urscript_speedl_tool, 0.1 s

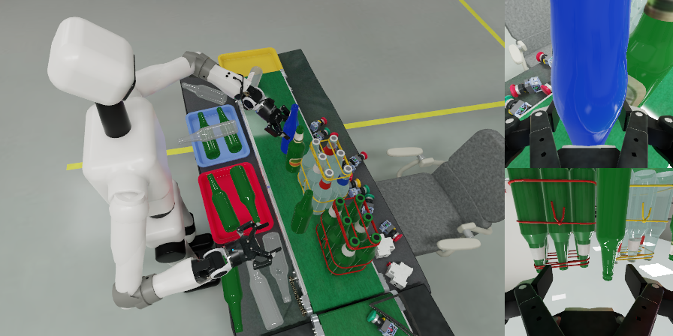R 75 985 384, 91 0 41, -41 0 91, 88. L 161 1025 841, 75 50 -44, -51 1 -86, 62. Camera 1215, 0 84 55, 100 0 0

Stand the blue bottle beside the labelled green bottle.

speedl(in_tool([0.000, 0.000, 0.000, 0.00, 0.00, 0.00]), a=5) # right
rq_move(0) # right
speedl(in_tool([0.001, 0.001, 0.004, 0.00, 0.00, 0.00]), a=5) # left
rq_move(194) # left
